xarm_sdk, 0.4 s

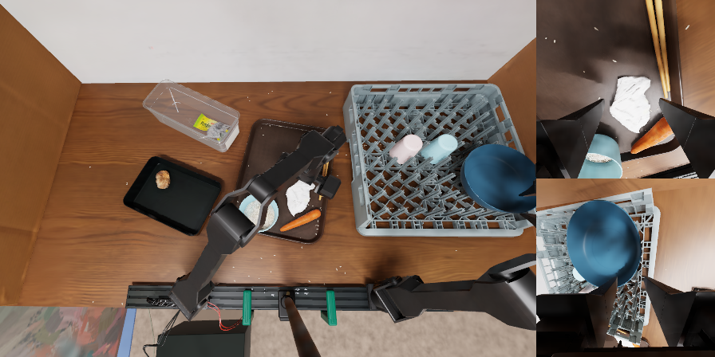R 210 -548 214, 29 -6 -96, -96 -1 -29, 40. L 322 -58 51, 0 0 -100, -50 -86 0, 78. Camera 63 38 798, 35 2 -94, 0 -100 -2
right.set_servo_cartesian([210.0, -548.3, 213.7, -163.1, -3.3, -90.6])
right.set_gripper_position(392)
left.set_servo_cartesian([321.9, -58.2, 50.6, 180.0, -0.1, -30.2])
left.set_gripper_position(769)

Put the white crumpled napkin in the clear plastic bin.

right.set_gripper_position(397)
left.set_servo_cartesian([319.0, -61.0, 29.1, 179.8, -0.2, -25.8])
left.set_gripper_position(770)
